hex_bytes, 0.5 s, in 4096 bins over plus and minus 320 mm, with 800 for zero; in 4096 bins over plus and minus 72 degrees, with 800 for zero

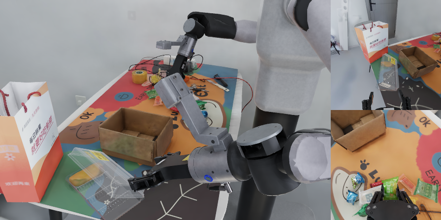R 19 478 1004, -36 84 -41, -64 10 76, 29. L -36 377 409, -65 56 51, 63 4 77, 70. Camera 570, 0 50 87, 100 0 0

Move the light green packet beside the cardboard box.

A8F7A8A0681A804706B09800800800800800800000
